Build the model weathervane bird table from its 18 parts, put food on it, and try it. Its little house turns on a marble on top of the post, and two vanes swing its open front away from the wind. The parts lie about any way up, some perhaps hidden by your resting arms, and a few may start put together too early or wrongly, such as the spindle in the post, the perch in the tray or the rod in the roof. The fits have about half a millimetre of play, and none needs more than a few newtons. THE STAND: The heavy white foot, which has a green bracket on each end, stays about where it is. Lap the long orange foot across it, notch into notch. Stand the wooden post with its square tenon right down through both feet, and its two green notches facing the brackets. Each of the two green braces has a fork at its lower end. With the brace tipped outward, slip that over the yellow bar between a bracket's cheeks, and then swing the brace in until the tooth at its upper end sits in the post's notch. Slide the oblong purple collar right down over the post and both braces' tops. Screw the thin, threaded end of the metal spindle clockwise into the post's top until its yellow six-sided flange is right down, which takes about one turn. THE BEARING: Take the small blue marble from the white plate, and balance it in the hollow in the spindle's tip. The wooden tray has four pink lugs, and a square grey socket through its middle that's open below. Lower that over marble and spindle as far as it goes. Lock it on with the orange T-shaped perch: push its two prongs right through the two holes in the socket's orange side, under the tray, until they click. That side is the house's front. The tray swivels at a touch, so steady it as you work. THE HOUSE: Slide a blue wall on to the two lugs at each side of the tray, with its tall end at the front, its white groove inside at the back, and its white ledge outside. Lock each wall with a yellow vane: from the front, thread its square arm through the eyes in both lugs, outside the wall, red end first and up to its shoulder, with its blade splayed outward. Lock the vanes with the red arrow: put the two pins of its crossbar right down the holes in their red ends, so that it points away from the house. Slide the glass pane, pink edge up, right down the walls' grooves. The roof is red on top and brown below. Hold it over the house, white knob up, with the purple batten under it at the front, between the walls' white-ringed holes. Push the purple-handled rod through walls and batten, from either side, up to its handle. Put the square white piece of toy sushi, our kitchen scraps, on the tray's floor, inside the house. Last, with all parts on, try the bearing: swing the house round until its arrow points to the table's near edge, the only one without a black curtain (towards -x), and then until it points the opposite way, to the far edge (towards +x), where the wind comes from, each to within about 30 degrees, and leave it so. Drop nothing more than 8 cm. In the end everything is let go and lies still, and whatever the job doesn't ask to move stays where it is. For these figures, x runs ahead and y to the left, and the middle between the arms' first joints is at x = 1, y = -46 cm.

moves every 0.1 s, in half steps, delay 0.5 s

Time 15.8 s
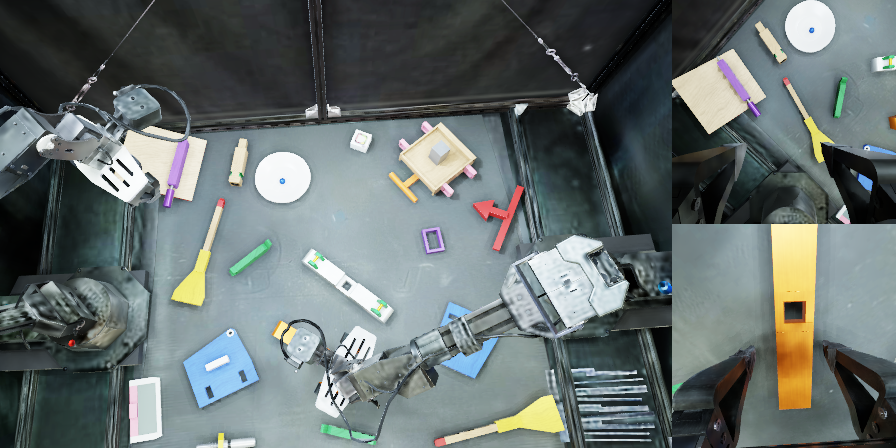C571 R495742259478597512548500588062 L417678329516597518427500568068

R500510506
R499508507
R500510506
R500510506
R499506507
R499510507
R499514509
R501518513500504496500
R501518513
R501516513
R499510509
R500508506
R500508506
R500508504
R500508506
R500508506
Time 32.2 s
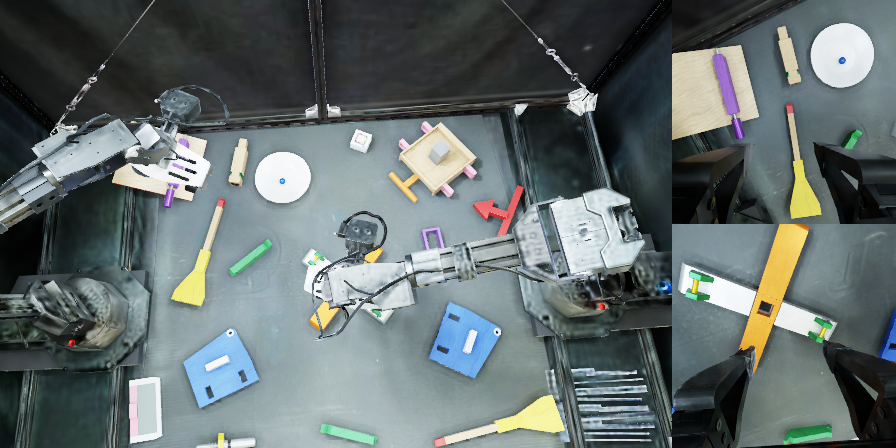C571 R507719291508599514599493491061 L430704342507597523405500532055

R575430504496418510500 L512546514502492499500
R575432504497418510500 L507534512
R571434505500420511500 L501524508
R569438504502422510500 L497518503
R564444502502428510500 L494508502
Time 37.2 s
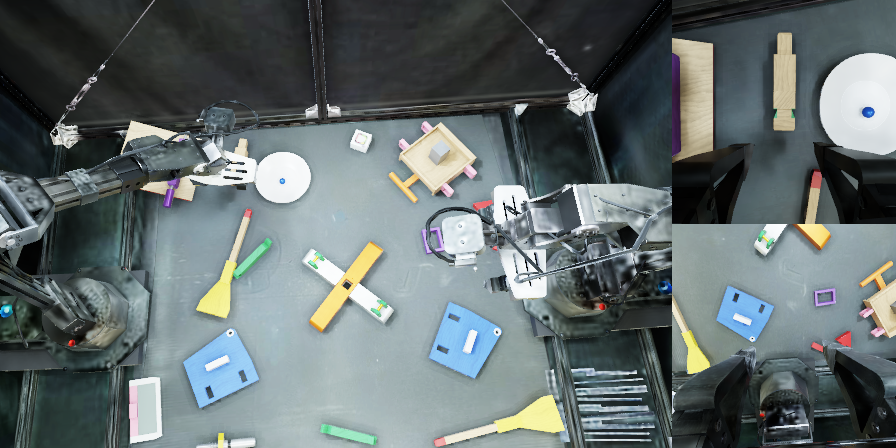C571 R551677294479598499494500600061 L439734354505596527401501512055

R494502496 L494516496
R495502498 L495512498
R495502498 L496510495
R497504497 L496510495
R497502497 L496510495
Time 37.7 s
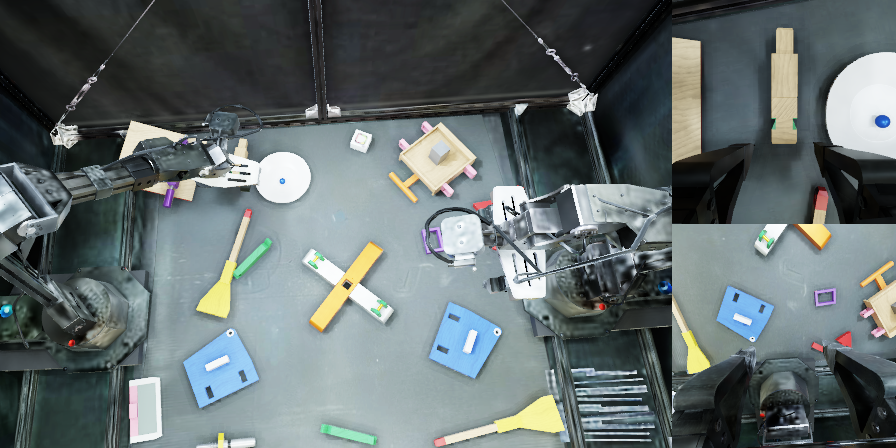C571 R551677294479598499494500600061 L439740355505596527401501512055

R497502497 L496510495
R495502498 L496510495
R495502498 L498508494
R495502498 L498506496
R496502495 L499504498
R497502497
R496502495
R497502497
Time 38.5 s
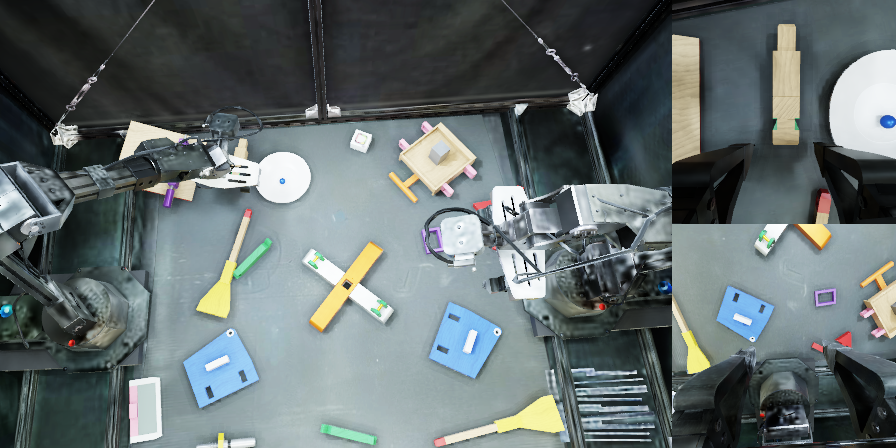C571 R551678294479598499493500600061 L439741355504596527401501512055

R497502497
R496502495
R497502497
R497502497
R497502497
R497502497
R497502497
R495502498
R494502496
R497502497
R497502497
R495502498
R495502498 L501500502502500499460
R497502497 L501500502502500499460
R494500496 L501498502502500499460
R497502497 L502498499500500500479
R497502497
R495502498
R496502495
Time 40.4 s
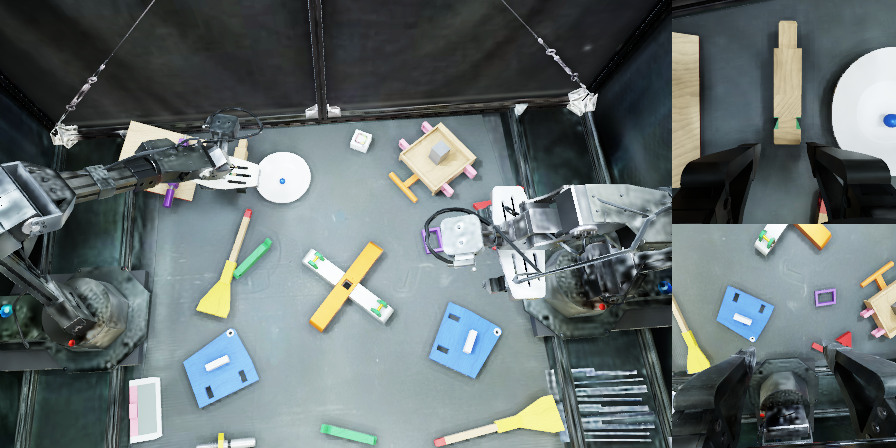C571 R551678294479598499493500600061 L438741355504596527401500513022

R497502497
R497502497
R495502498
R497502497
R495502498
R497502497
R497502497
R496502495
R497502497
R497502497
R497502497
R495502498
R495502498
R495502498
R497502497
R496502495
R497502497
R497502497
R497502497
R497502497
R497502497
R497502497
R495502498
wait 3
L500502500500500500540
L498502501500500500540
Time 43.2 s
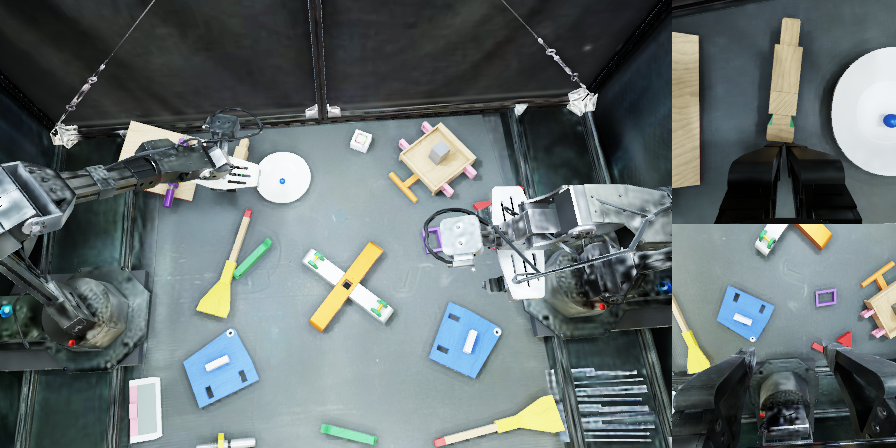C571 R550678294479598499493500600061 L439741355504596527401500512000

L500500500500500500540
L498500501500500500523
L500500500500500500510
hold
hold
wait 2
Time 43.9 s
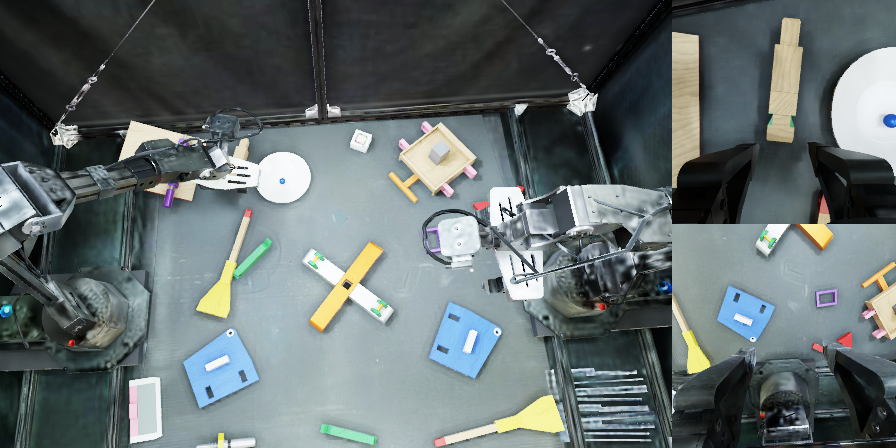C571 R550678294479598498493500600061 L439741355504596527401501512051

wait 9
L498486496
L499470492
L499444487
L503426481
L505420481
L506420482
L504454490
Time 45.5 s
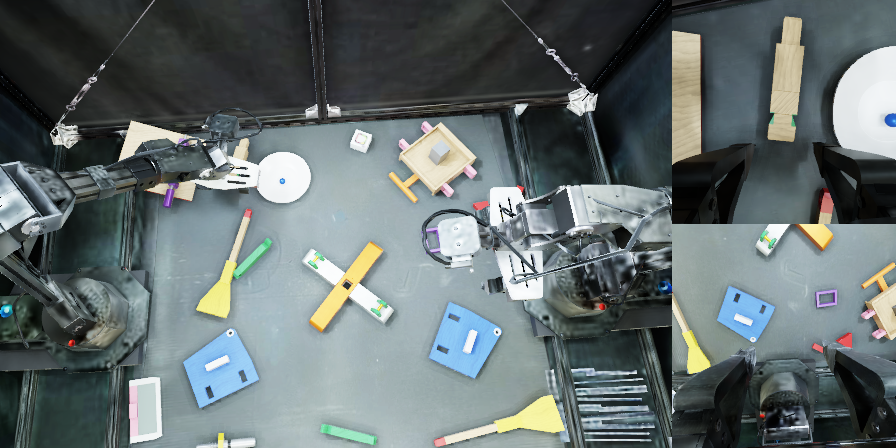C571 R550678294479598498493500600061 L438740354503596526401500511054

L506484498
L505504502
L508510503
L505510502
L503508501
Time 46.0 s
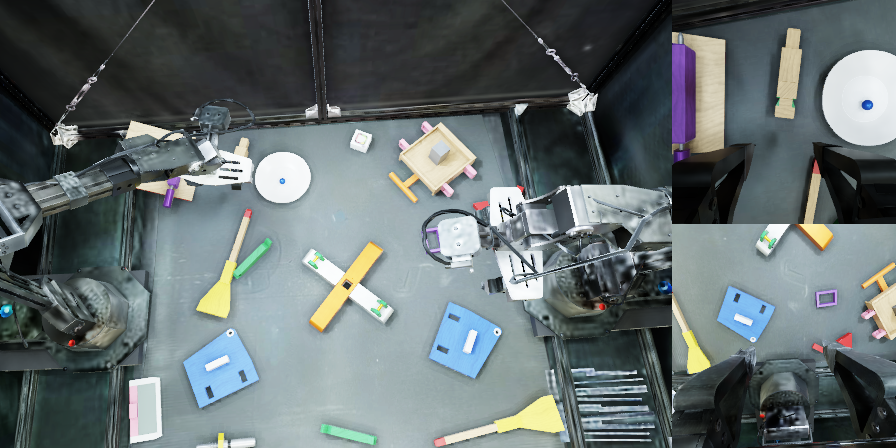C571 R550678294479598498493500600061 L437726350503596526401500511054

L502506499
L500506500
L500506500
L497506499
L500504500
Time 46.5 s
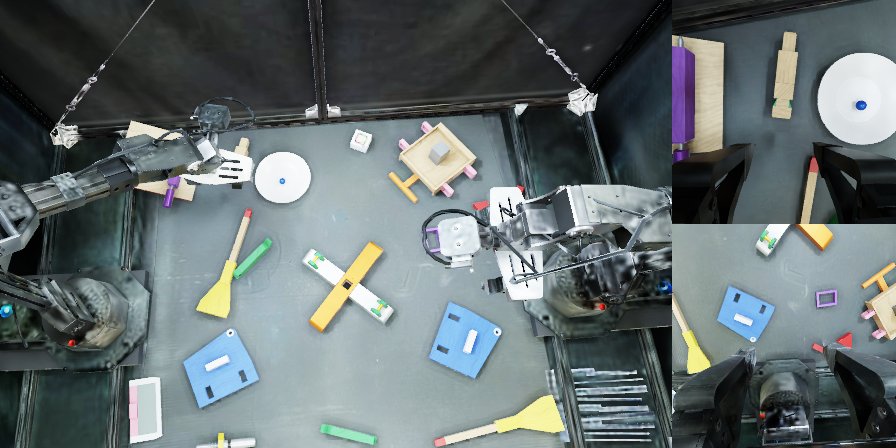C571 R550678294479598498493500600061 L438726351504596527401501511054

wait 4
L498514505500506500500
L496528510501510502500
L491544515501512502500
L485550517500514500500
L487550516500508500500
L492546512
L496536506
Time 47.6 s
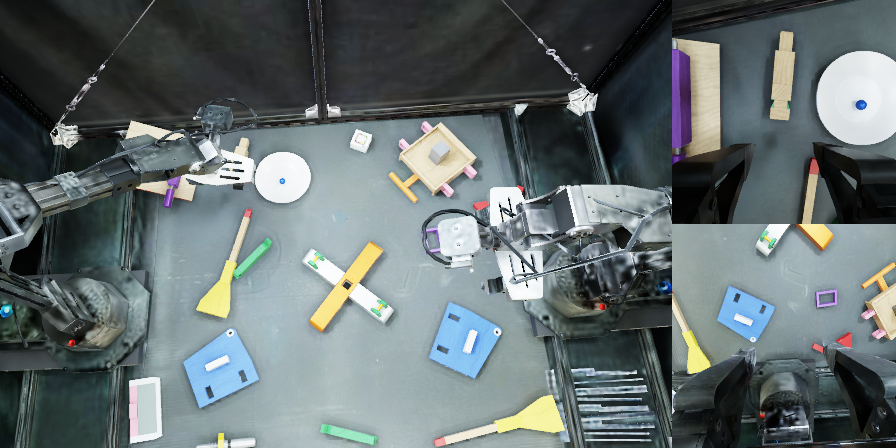C571 R550678294479598498493500600061 L439729352505596527401501515054

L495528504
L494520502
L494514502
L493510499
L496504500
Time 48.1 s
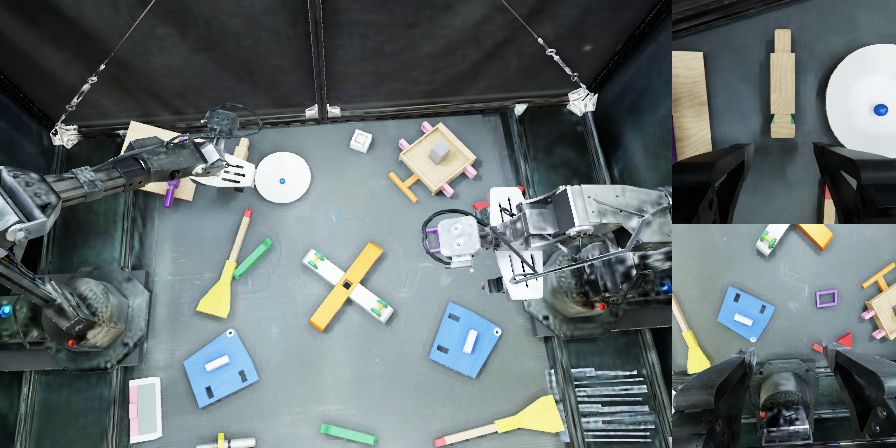C571 R550678294479598498493500600061 L438738355507596528403500523054

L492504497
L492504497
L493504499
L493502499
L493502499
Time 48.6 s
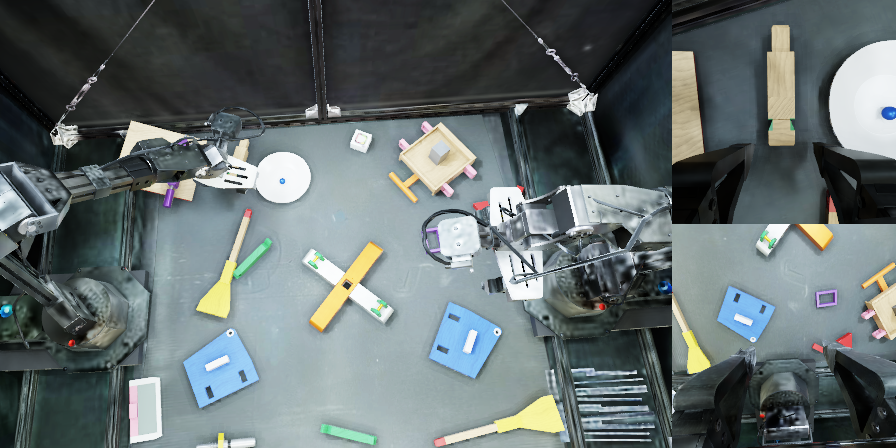C571 R550678294479598498493500600061 L438741356507596528403500523054

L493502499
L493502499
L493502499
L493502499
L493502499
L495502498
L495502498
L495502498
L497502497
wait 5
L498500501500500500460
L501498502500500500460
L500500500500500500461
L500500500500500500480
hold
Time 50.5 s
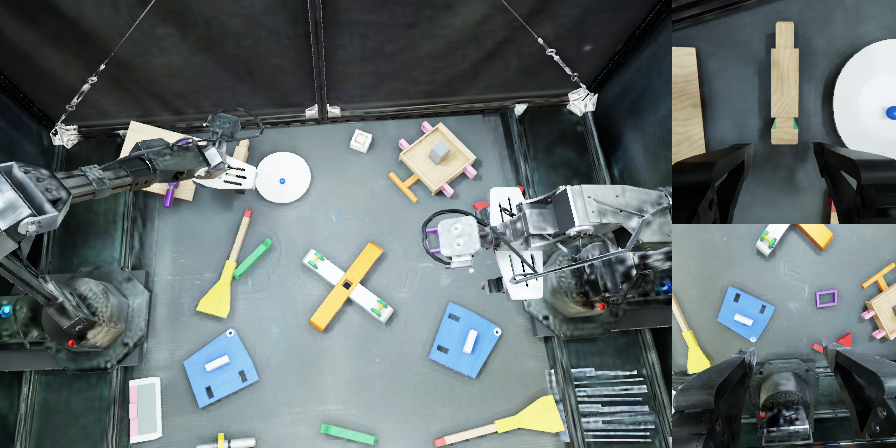C571 R550678294479598498493500600061 L437741355506596527402500522054

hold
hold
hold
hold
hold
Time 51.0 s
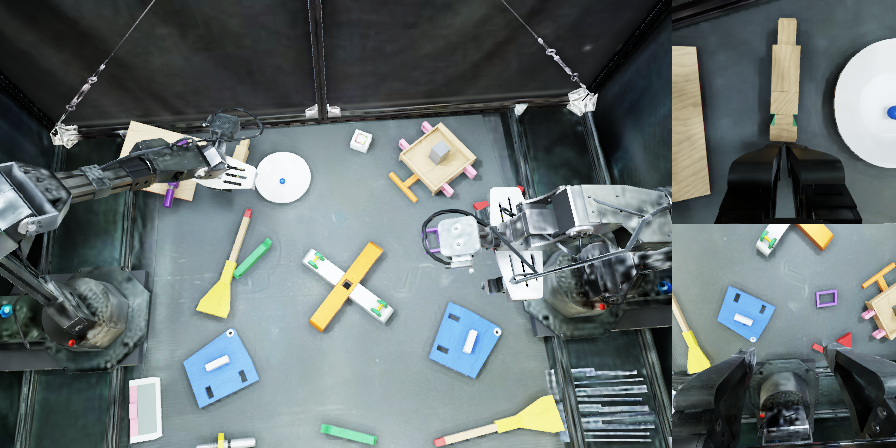C571 R550678294479598498493500600061 L437741355506596527402500522000

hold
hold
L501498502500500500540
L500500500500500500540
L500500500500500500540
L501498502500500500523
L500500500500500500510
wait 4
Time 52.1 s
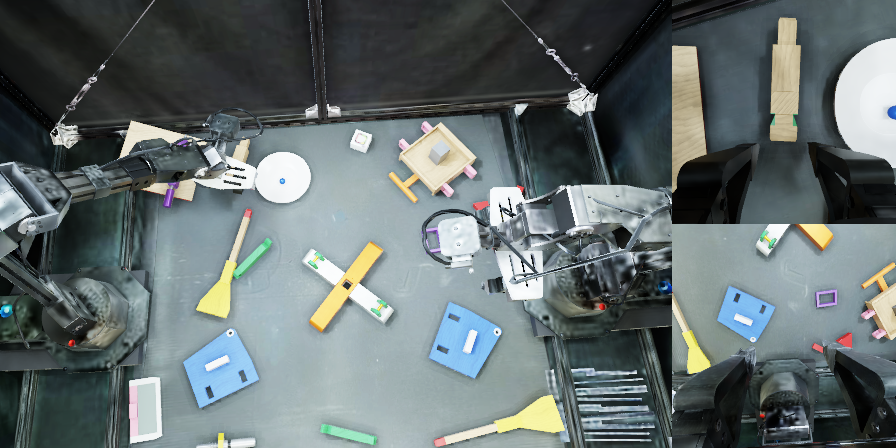C571 R550678294479598498493500600061 L437741355506596527402500522051

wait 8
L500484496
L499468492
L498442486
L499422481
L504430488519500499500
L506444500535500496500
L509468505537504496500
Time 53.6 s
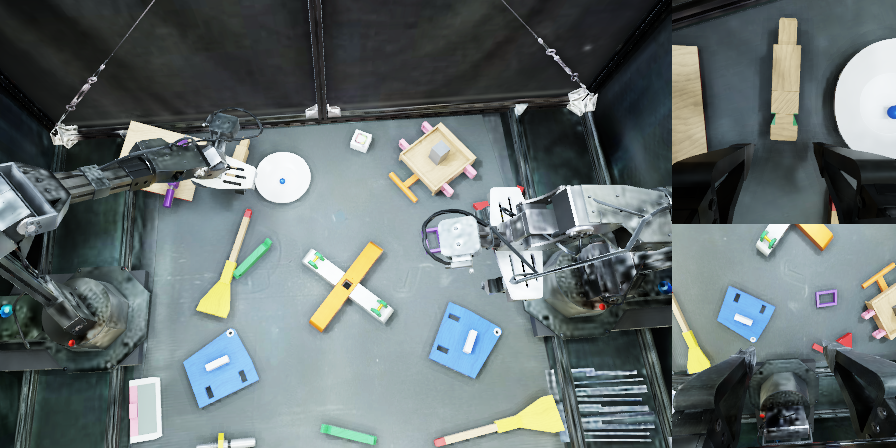C571 R550678294479598498493500600061 L437740355506596527402500521054

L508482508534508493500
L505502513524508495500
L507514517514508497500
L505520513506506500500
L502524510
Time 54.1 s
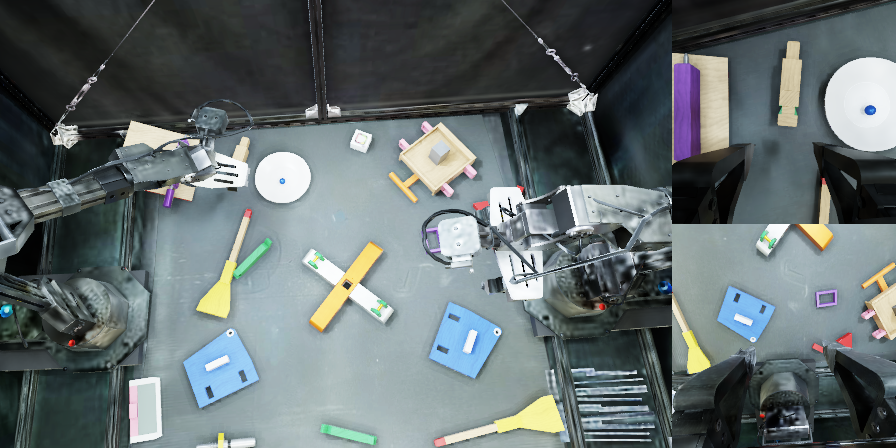C571 R550678294479598498493500600061 L436727353507591541402499518054

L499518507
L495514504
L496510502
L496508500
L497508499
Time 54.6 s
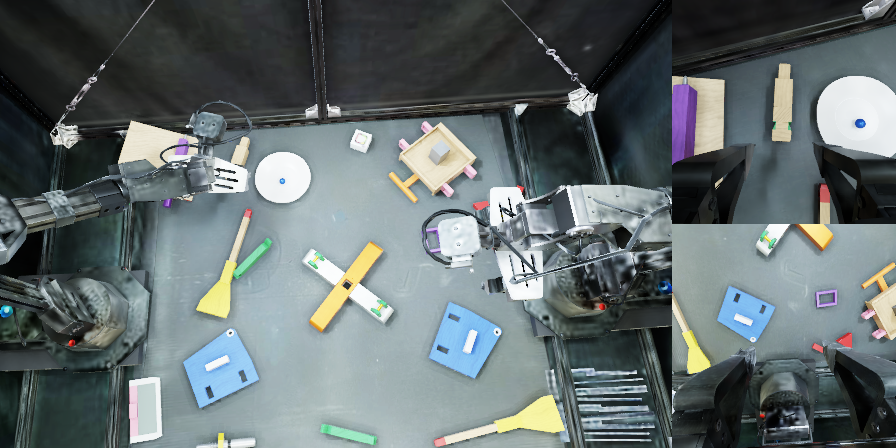C571 R550678294479598498493500600061 L438728356512585551402501522054

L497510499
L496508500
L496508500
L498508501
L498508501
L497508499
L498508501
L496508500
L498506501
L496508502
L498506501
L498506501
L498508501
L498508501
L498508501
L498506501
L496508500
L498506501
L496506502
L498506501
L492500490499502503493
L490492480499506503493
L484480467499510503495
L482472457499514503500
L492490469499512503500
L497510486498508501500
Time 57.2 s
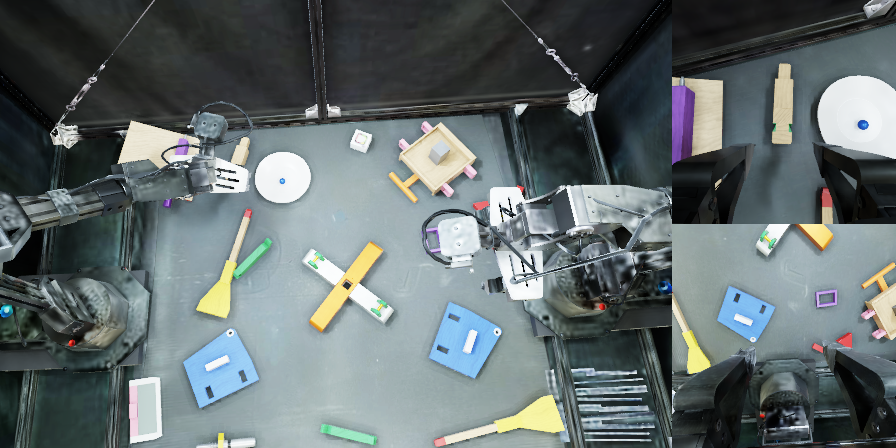C571 R550678294479598498493500600061 L438729356512585550402501522051

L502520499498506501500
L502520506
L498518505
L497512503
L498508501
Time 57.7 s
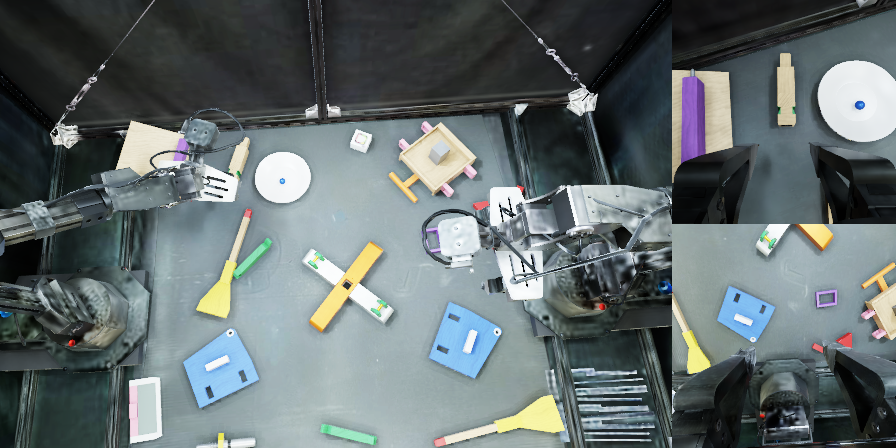C571 R550678294479598498493500600061 L435726350515586549404501528047

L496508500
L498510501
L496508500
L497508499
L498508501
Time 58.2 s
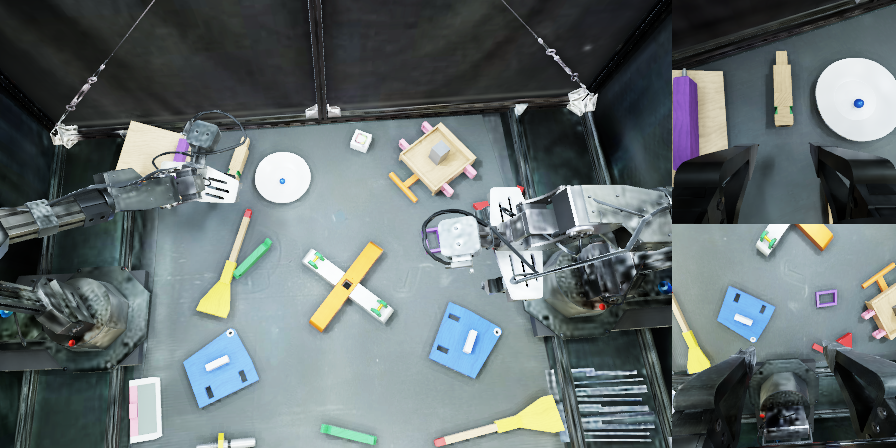C571 R550678294479598498493500600061 L435728351516586549404502529047

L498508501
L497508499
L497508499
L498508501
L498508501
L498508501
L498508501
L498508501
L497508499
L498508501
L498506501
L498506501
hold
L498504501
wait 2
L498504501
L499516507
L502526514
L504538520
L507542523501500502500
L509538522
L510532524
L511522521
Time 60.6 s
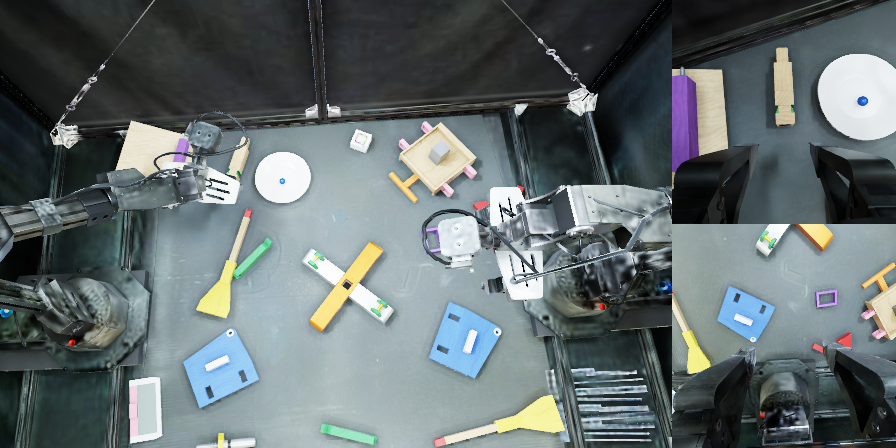C571 R550678294479598498493500600061 L435731352515586548405500530047

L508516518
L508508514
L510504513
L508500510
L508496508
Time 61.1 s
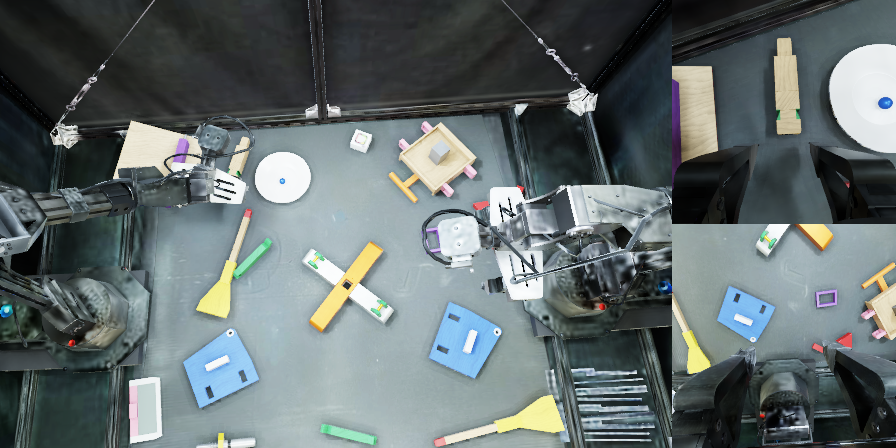C571 R550678294479598498493500600061 L435740355514587548405499530047

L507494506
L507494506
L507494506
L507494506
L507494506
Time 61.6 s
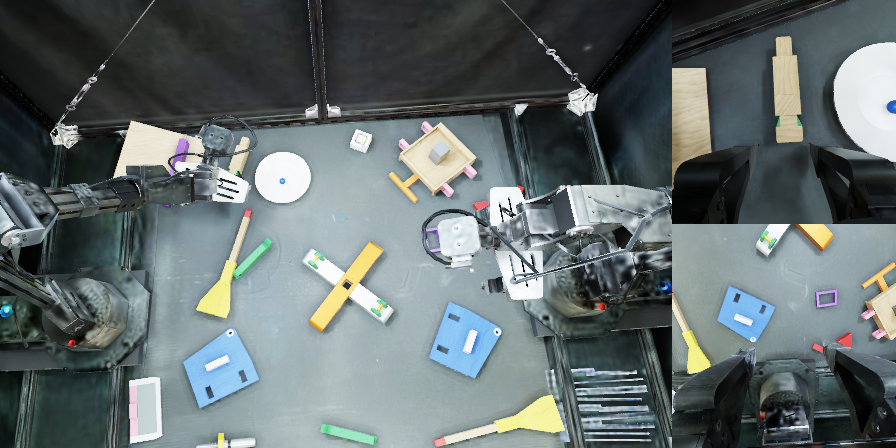C571 R550678294479598498493500600061 L436742357514587548405498531047

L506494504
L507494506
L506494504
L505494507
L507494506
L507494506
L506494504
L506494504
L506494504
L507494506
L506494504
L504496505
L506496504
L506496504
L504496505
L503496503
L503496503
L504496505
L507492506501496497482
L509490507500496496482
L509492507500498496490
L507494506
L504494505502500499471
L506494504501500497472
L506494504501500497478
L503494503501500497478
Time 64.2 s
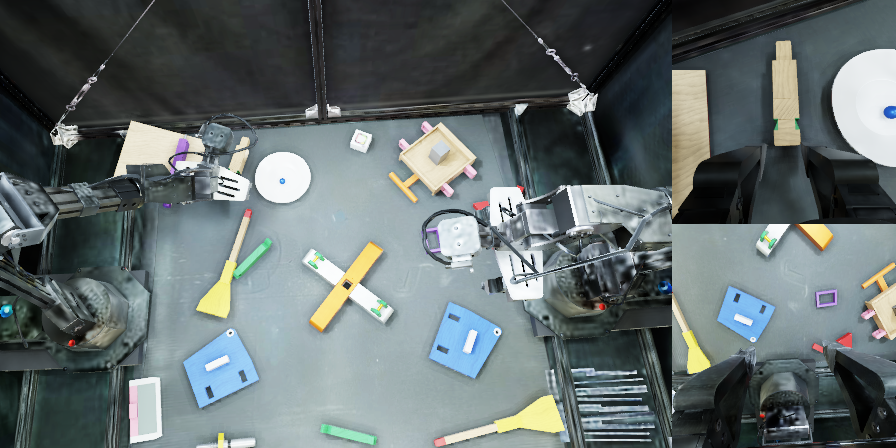C571 R550678294479598498493500600061 L437741357514587548404500529029

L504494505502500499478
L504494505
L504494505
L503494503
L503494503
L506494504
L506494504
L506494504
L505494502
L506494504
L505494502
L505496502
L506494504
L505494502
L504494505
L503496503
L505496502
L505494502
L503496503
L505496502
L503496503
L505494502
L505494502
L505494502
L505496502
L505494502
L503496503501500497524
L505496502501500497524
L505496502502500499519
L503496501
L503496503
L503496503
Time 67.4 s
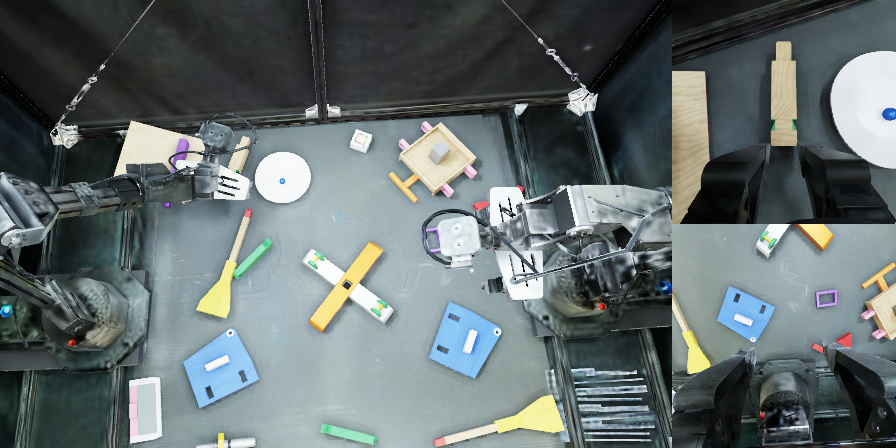C571 R550678294479598498493500600061 L437741358515586548404500529027

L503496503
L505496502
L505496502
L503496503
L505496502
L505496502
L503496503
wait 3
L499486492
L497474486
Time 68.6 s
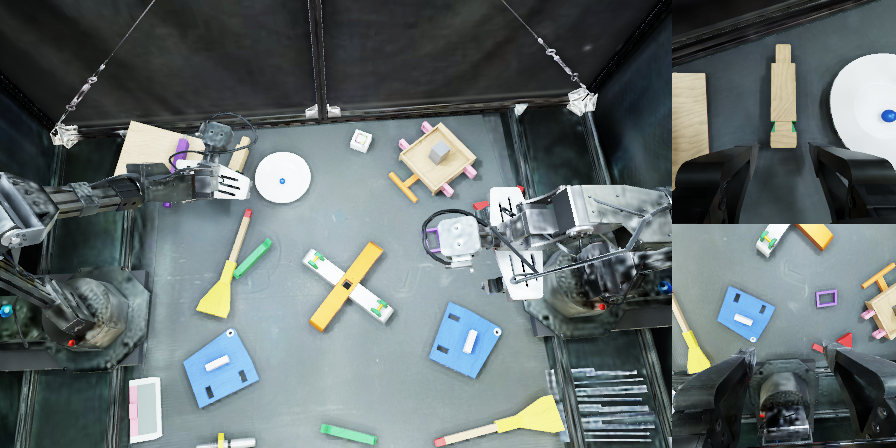C571 R550678294479598498493500600061 L437740358515586549404500529046

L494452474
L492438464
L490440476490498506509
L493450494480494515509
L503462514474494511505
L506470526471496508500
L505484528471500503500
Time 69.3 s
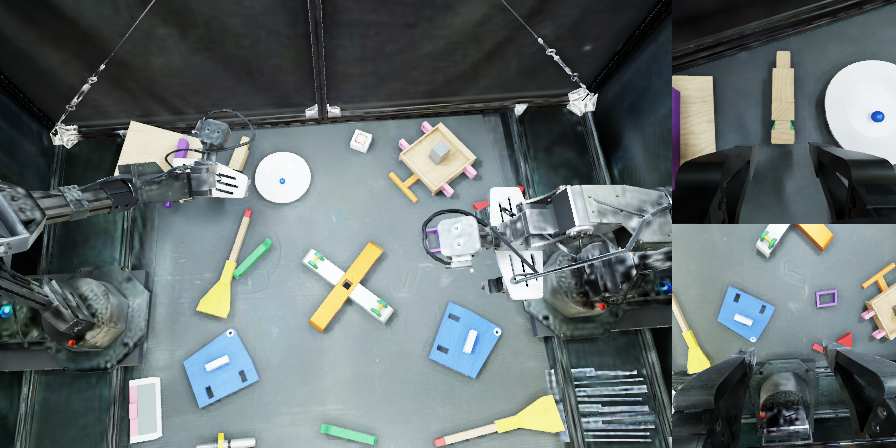C571 R550678294479598498493500600061 L437733356515586549404501528046

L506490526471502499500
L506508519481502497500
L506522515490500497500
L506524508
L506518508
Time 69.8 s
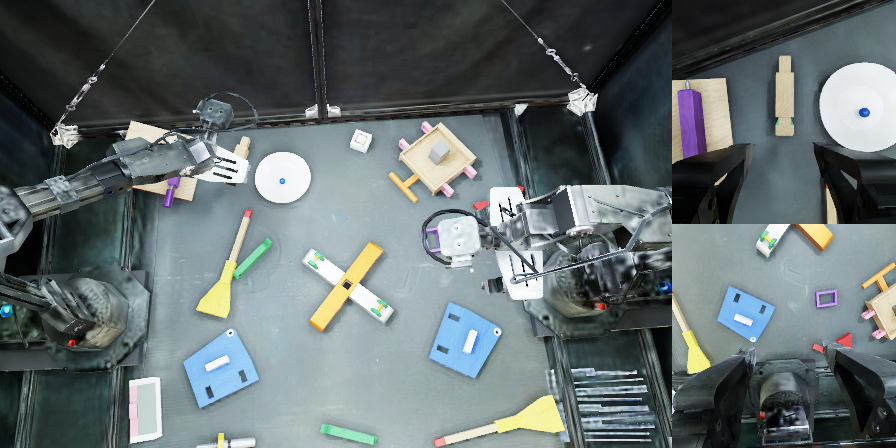C571 R550678294479598498493500600061 L437725358507594534404497528054

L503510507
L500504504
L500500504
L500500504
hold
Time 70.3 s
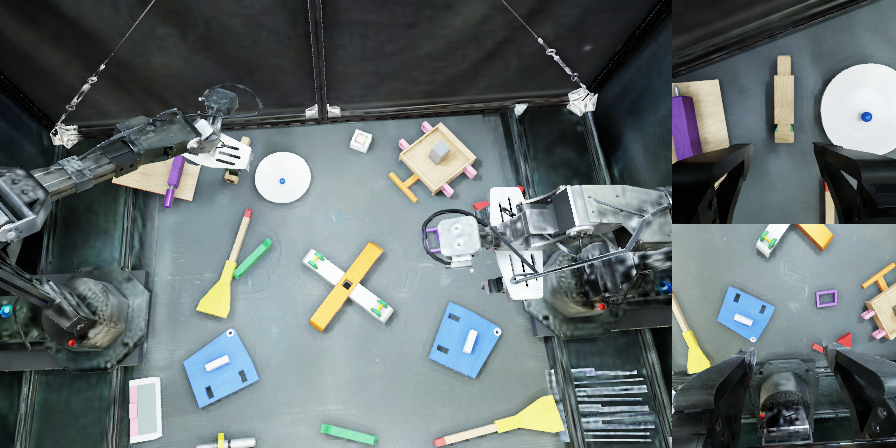C571 R550678294479598498493500600061 L438728360507596525404500529054

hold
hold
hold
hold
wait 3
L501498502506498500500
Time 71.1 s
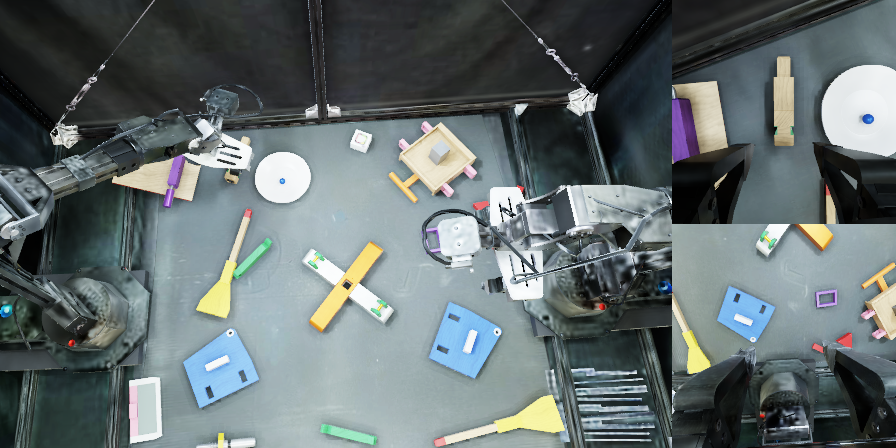C571 R550678294479598498493500600061 L438729361508596525404500529054

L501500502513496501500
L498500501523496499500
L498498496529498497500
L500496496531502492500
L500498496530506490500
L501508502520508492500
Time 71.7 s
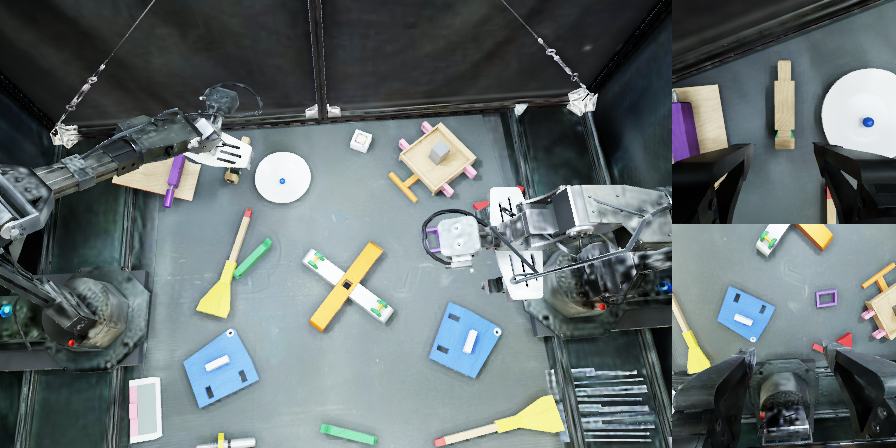C571 R550678294479598498493500600061 L438729362508595529404499527054

L502520504511508495500
L500522504506504498500
L496526502
L491520499
L490514496
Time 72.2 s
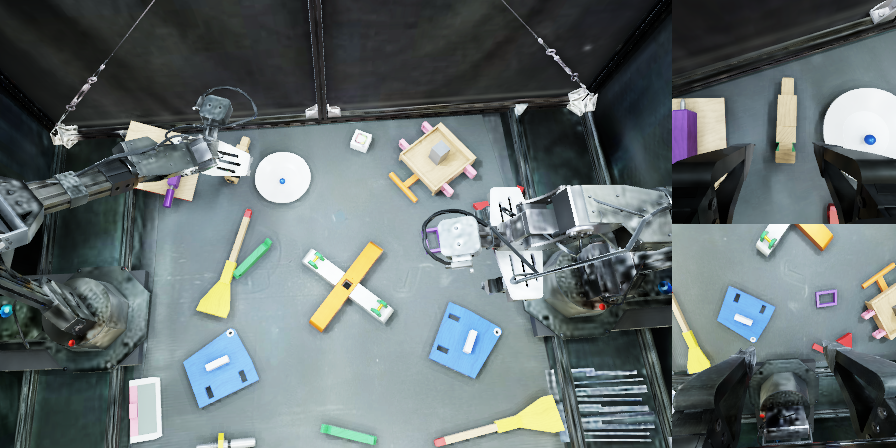C571 R550678294479598498493500600061 L438729364513587548404500527054

L489510494
L491510493
L491510493
L491508493
L491508493
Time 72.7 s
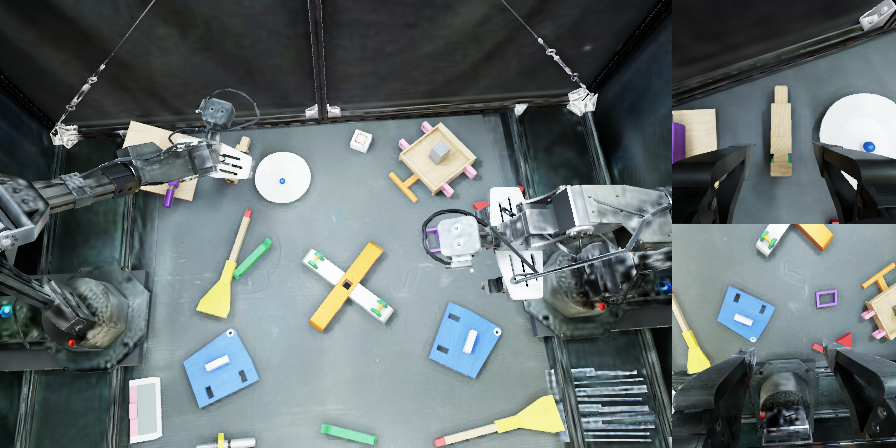C571 R550678294479598498493500600061 L440731365516585550404501529054

L491508493
L490510491
L490510491
L491508493
L490512491
L492510490
L492510490
L492510490
L492510490
L492510490
L493508494
L493506494
L495506493
L495506493
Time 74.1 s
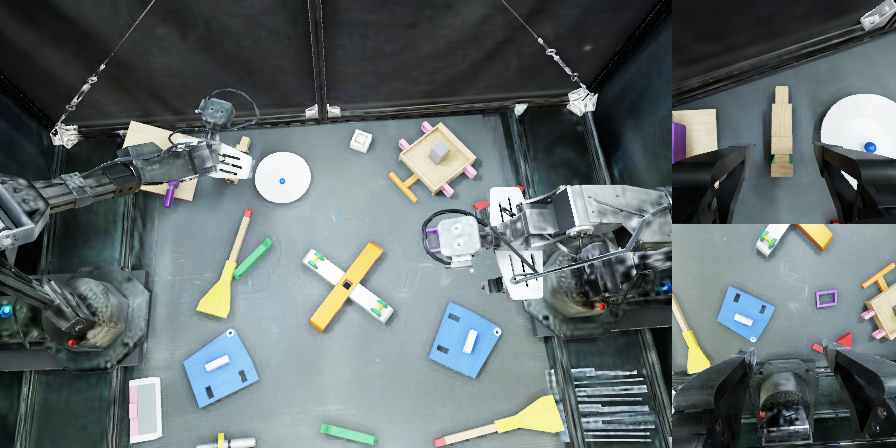C571 R550678294479598498493500600061 L439732365516585550404501529054

L495506493
L496506495
L495506493
L496506495
L494514502
L497522510
L499532518
L501534523498498501500
L504530524
L505524524
L505518517
L504512516
